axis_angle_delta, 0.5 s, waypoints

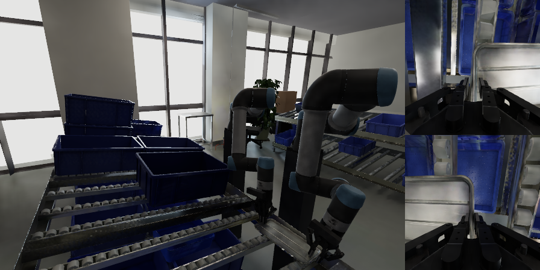R 386 362 37, 15 17 -97, 10 -98 -16, 8. L 371 606 38, 17 -17 -97, 4 -98 18, 19. Camera 1037 874 670, -50 -83 -26, -86 51 0

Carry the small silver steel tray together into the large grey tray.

right position: 0.0 0.1 0.9; rotation: 0.42 0.00 -0.91 0.1; gripper: 0.0
left position: -0.1 -0.1 0.3; rotation: -0.56 0.66 0.50 0.6; gripper: 0.0
